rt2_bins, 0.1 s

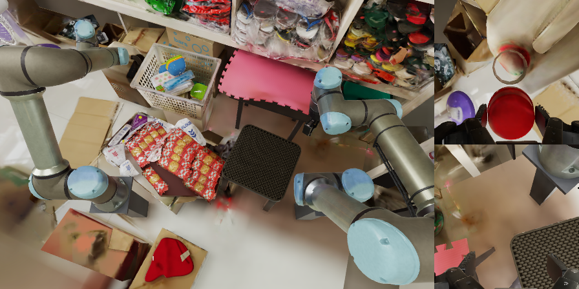R 256 -386 159, -2 -21 -98, -73 67 -13, 88. L 757 698 51, 39 36 -85, -71 -47 -53, 63. Camera -223 -5 1064, 40 2 -92, 2 -100 -2

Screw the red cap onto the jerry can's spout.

0 128 128 128 128 128 128 0 134 121 126 129 129 125 128
